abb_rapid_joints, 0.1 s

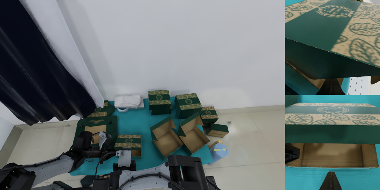R joints 88 109 74 -57 47 93, 135 20 96, 73 -5 -68, -7 -100 0, 0. L joints -26 79 16 19 52 -3, 180 76 73, 6 -90 -42, -75 -32 58, 0. Camera -46 -63 833, 62 -2 -78, -7 -100 -3
T_ROB_R: MoveAbsJ [87.7,109.2,74.2,-57.3,46.8,92.8], vmax, fine, tool0;
T_ROB_R: g_MoveTo 0.0;
T_ROB_L: MoveAbsJ [-25.6,78.7,16.2,19.2,52.2,-3.1], vmax, fine, tool0;
T_ROB_L: g_MoveTo 0.0;

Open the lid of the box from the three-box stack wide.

T_ROB_R: MoveAbsJ [84.3,109.5,75.2,-56.6,46.6,89.5], vmax, fine, tool0;
T_ROB_L: MoveAbsJ [-25.7,79.6,15.4,18.5,51.8,-2.6], vmax, fine, tool0;
